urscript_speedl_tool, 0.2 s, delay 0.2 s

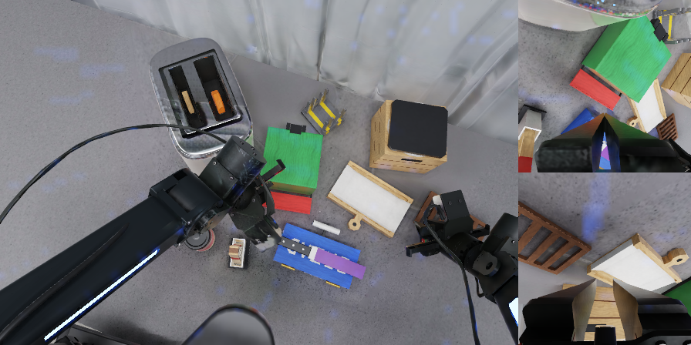R 348 727 80, -19 85 49, -97 -8 -23, 20. L 3 636 132, 39 90 20, 78 -44 45, 0. Camera 797, 0 97 26, 100 0 0

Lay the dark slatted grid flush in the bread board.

speedl(in_tool([0.006, -0.087, 0.000, 0.35, 0.12, 0.59]), a=5) # right
rq_move(198) # right
speedl(in_tool([0.000, 0.004, -0.001, 0.00, 0.00, 0.00]), a=5) # left
rq_move(255) # left
